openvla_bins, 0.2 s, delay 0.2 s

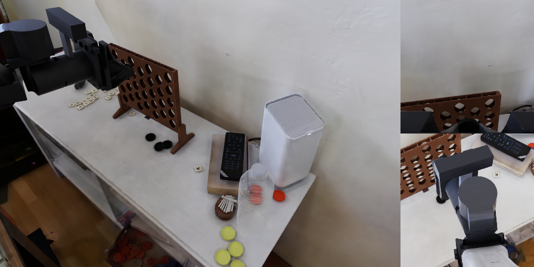R -173 -145 609, 69 -43 58, 72 52 -46, 28. Camera 573, -1 -72 -69

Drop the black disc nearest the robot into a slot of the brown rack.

128 128 129 129 127 127 82
